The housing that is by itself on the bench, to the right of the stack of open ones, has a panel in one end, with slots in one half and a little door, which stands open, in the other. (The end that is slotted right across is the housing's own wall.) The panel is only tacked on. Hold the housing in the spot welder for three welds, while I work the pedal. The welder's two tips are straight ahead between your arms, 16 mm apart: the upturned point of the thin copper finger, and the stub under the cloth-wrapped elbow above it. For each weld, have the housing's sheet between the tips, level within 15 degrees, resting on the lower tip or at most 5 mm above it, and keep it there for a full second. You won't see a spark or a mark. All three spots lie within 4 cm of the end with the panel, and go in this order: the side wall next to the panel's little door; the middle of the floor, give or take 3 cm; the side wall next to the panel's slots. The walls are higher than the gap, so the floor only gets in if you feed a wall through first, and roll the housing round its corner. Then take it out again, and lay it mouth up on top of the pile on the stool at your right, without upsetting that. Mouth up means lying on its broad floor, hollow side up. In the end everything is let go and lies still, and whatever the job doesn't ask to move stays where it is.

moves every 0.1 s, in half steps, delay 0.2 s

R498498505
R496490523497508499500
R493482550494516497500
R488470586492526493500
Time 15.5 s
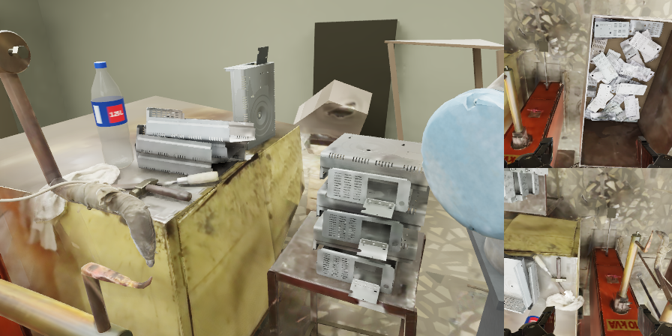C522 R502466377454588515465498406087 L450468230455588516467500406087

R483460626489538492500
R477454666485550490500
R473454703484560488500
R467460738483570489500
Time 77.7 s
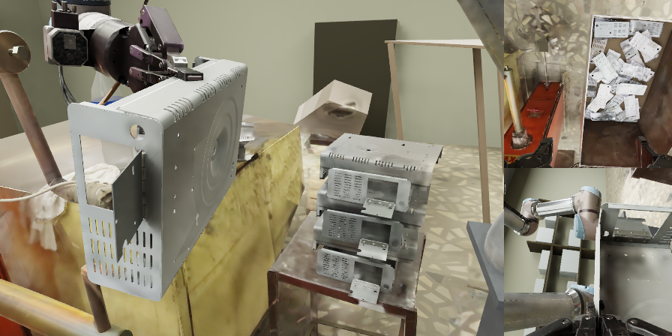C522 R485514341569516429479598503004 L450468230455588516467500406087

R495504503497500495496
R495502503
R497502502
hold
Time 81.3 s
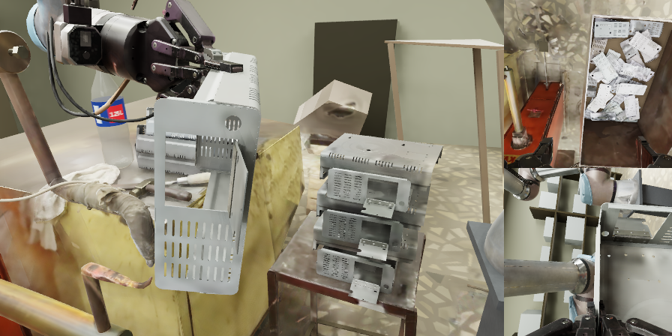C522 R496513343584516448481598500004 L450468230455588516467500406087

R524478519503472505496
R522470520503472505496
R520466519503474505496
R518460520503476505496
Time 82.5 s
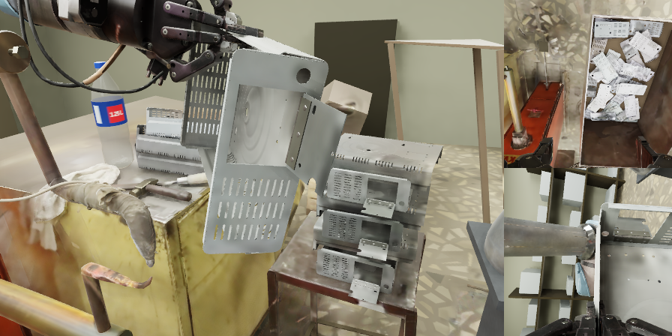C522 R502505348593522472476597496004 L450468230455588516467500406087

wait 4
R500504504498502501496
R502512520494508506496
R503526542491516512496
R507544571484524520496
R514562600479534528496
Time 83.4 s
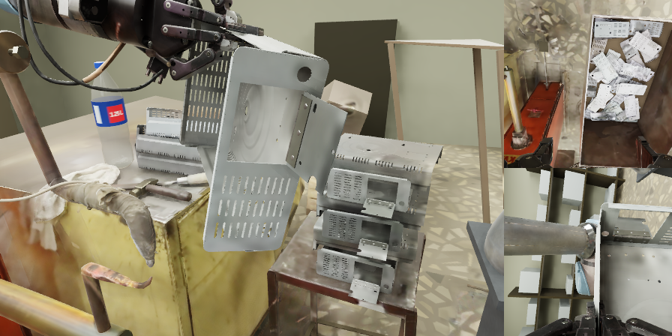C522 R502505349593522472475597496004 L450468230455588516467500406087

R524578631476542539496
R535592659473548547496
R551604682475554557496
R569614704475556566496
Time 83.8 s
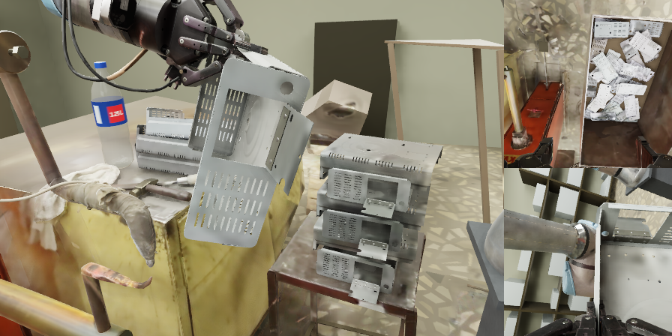C522 R503510358588528461467594493004 L450468230455588516467500406087

R592620719482558574496
R579592671487544560496
R598594677494546563496
R621596682500546566496
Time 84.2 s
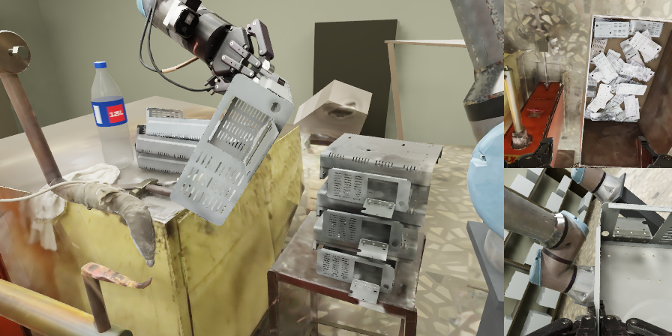C522 R509522380568541439444582493004 L450468230455588516467500406087

R653606699506548572496
R629584659507538558496
R653586660514538558496
R676584656521536559496
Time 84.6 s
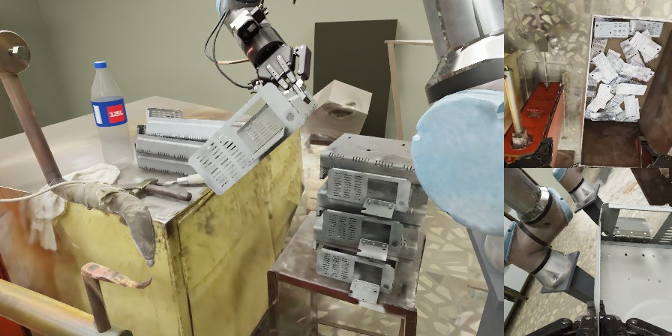C522 R524536405537556426421561507004 L450468230455588516467500406087

R645566621519528547496
R671568623526530547496
R690568616531530547496
R717572615538530548496
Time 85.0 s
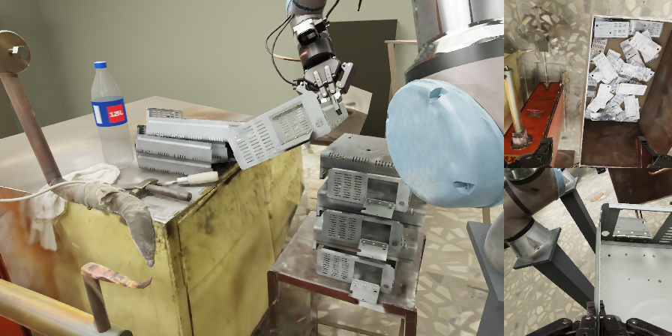C522 R543545424511567426411540522004 L450468230455588516467500406087

R675556588531524535496
R682552577534522532496
R681548562533520527496
R685544553534518525496
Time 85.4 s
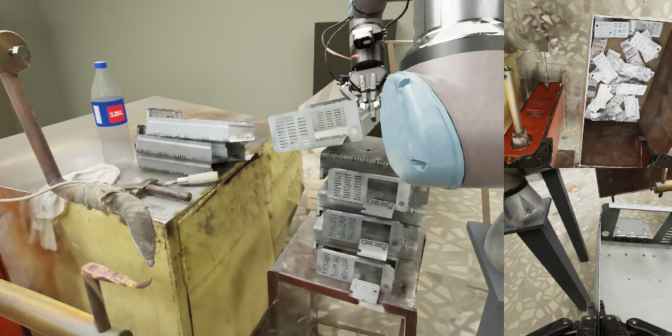C522 R563552436492575434409521536004 L450468230455588516467500406087

R676540542533516523496
R652534530529512516496
R614524519523510512496
R575516511516506507496
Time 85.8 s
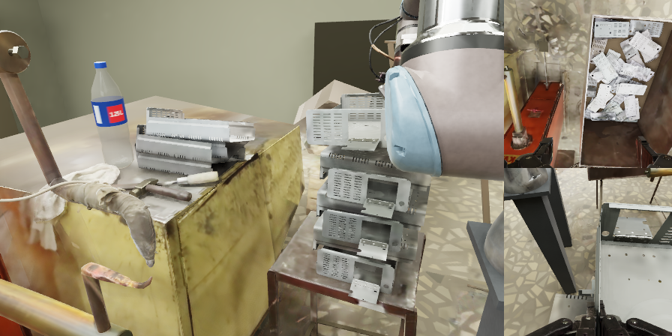C522 R586558444477582448411504546004 L450468230455588516467500406087

R542510506509504504496
R522506502
R510504501
R504502500
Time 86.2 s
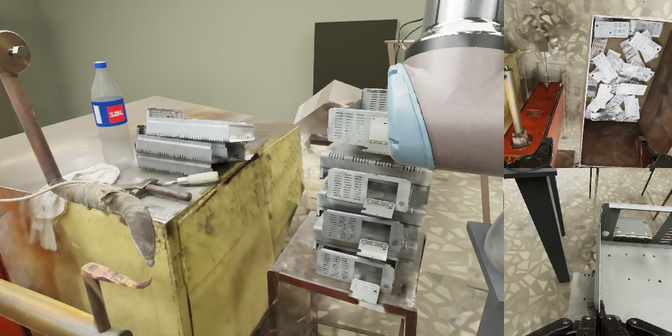C522 R597561446472585455413497548004 L450468230455588516467500406087

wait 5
R500510500
R500516500
R500522500
R500528500
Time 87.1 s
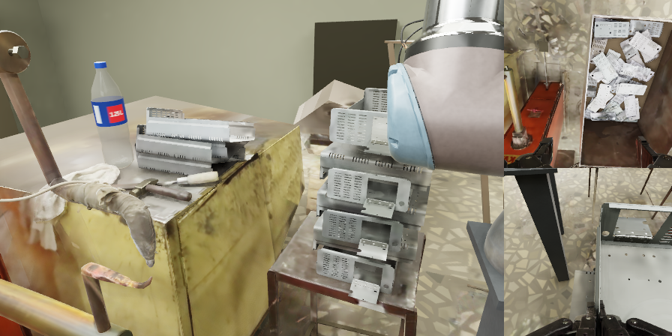C522 R598561446472585456413496549004 L450468230455588516467500406087

R500528500
R500528500
R500526500
R500524500
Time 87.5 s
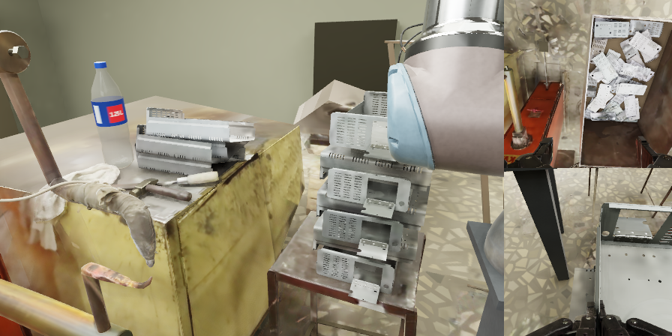C522 R598564446472585456413496549004 L450468230455588516467500406087

R500522500
R500520500
R500518500
R500518500
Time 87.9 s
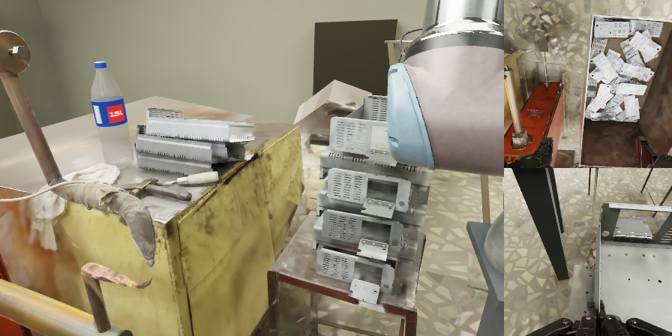C522 R598566446472585456413496549004 L450468230455588516467500406087

R499516498
R499514498
R499512498
R499512498
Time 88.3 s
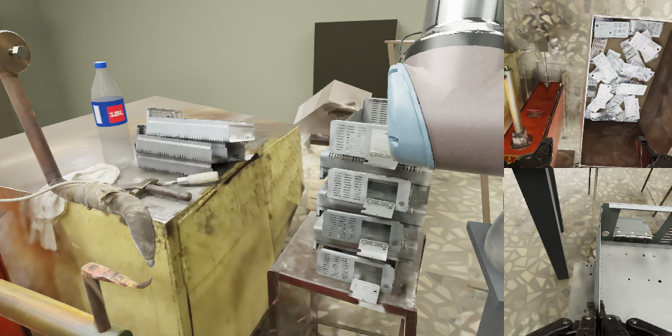C522 R598568446472585456413496549004 L450468230455588516467500406087

R500512500
R500512500
R500510500
R500510500
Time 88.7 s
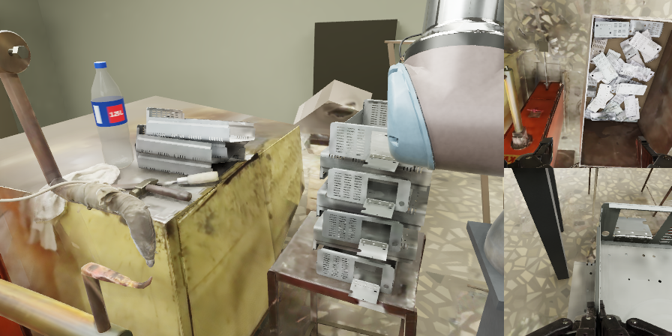C522 R598569446472585456413496549004 L450468230455588516467500406087

R499510498
R499510498
R499512498
R499512498
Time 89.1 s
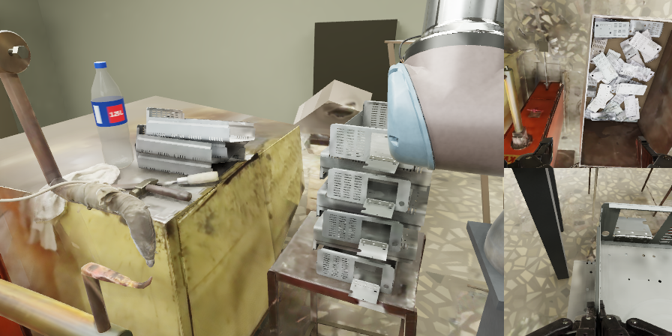C522 R598570446472585456413496549004 L450468230455588516467500406087

R500512500
R500510500
R500506500
R499504498
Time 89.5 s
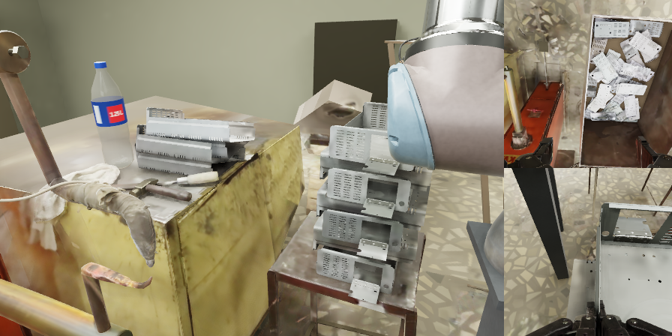C522 R598571446472585456413496549004 L450468230455588516467500406087

hold
hold
R499502498498498501526
R500502500498498501526
R500490500500498500536
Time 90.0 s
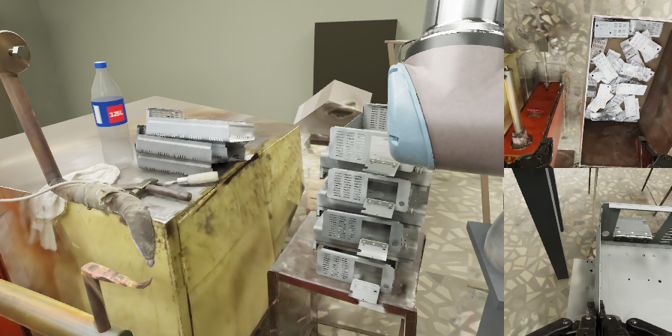C522 R598572446472585456413496549004 L450468230455588516467500406087

R501476502500500500536
R501476502500500500530
R501466502502500499523
R501460502502500499514
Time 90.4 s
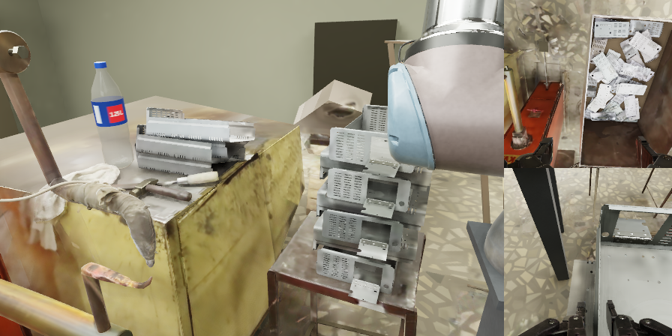C522 R598571446472585455412496548030 L450468230455588516467500406087

R501454502502500499516
R501450502500500500516
R501460502500500500512
R501460502500500500516
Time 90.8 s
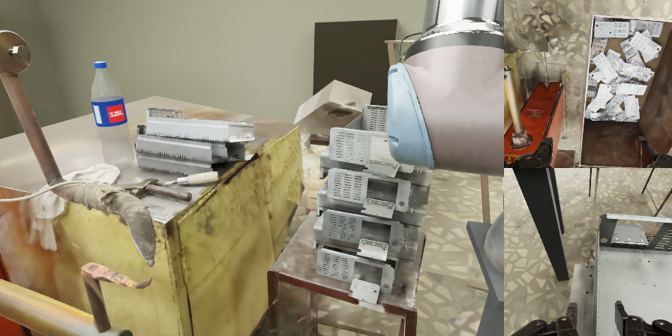C522 R598567446472585455412496548046 L450468230455588516467500406087

R501458502502500499512
R501466502502500499508
R501462502502500499516
R501460502502500499513
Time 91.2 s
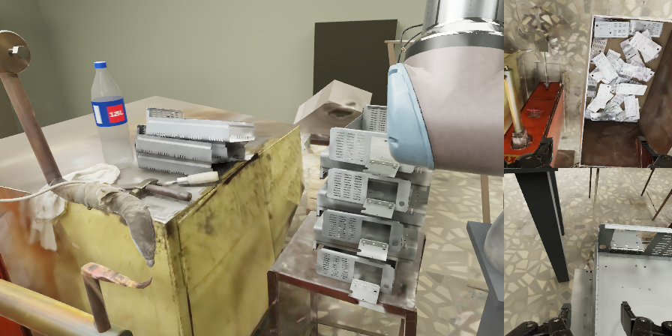C522 R598563446471585455412496548058 L450468230455588516467500406087

R501468502500500500508
R501464502500500500516
R501460502500500500513
R501466502502500499508
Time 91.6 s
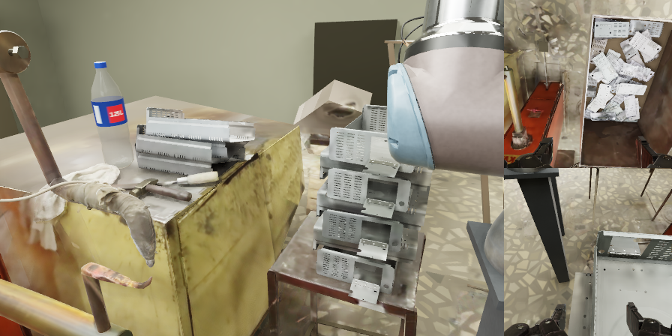C522 R598559446472585455412496548070 L450468230455588516467500406087

R501474502502500499508
R501484502502500499505
R501490502
R501494502
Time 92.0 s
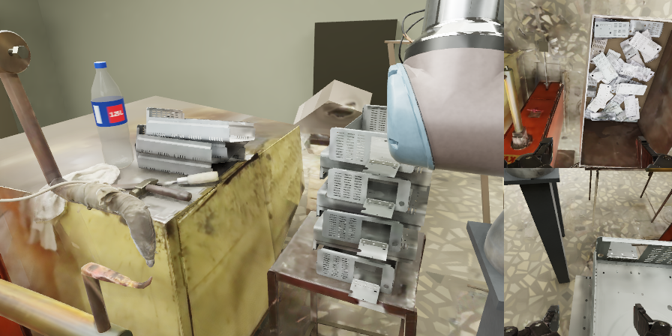C522 R598555446471585455412496548080 L450468230455588516467500406087

R501496502
hold
hold
hold
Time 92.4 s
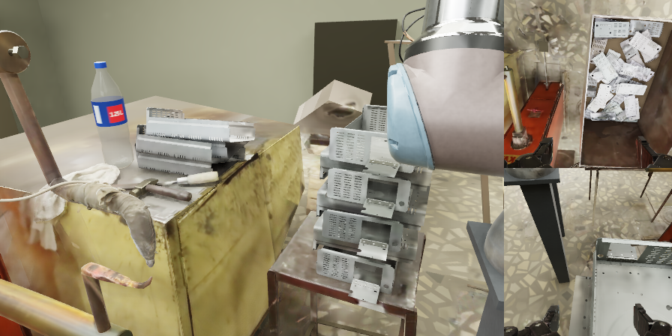C522 R598554446472585455412496548080 L450468230455588516467500406087

hold
hold
hold
hold
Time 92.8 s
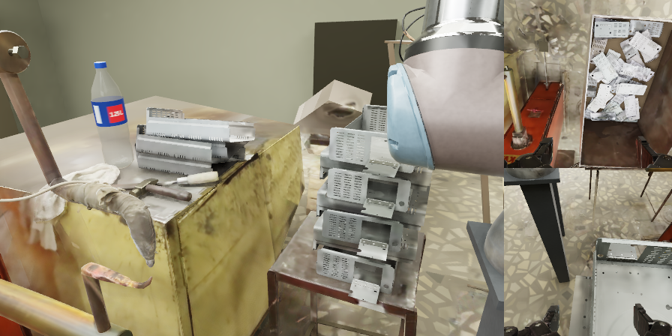C522 R598554446472585455412496548080 L450468230455588516467500406087

hold
hold
hold
hold
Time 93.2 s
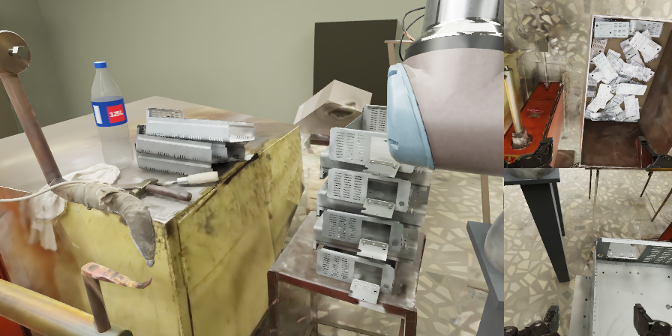C522 R598554446472585456412496548080 L450468230455588516467500406087

hold
hold
hold
hold
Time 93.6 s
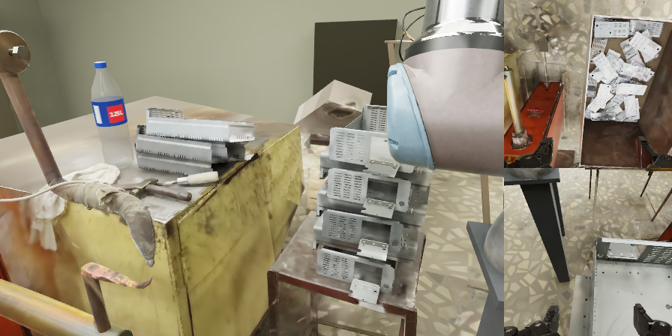C522 R598554446472585456412496548080 L450468230455588516467500406087

done
